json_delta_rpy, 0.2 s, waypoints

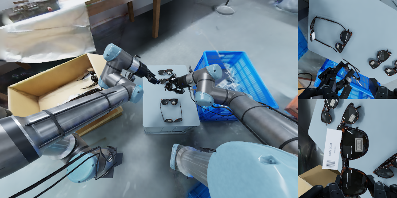R 479 -134 518, 26 52 -81, -65 -53 -55, 52. L 475 -35 609, 11 -68 -72, 88 40 -24, 68. Camera 72 6 1129, 45 1 -89, 1 -100 0

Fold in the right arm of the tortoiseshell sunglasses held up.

{"right": {"position": {"x": 36.8, "y": 12.8, "z": -33.5}, "rotation": {"roll": -14.7, "pitch": 7.5, "yaw": -22.7}, "grip": 0.13}, "left": {"position": {"x": -16.3, "y": 11.1, "z": 1.5}, "rotation": {"roll": 9.7, "pitch": -18.0, "yaw": -23.2}, "grip": 0.78}}
